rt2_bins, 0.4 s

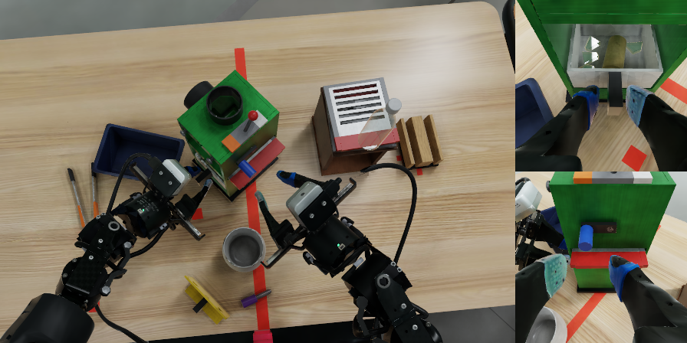R 298 -34 187, 76 57 -30, 60 -80 1, 35. L 352 74 64, 55 -67 -50, -78 -63 -1, 24. Camera 149 0 813, 26 -3 -96, -10 -99 0

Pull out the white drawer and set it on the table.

0 128 128 128 128 128 128 163 128 127 129 127 129 128 255
